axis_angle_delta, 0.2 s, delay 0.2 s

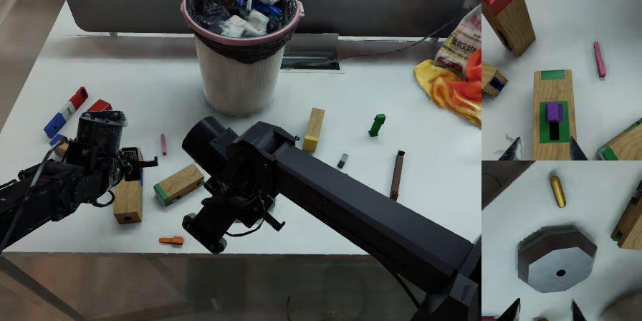R 325 26 141, 32 6 -95, 58 78 24, 32. L 406 267 121, 69 14 -71, 20 -98 -1, 30. Camera -2 12 716, 58 2 -81, 6 -100 2

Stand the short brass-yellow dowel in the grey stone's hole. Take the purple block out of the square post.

right position: -1.5 2.9 -3.1; rotation: -0.57 0.20 0.80 13.1; gripper: 3.2
left position: 0.0 0.0 0.0; rotation: -0.78 0.15 0.61 0.1; gripper: 2.9
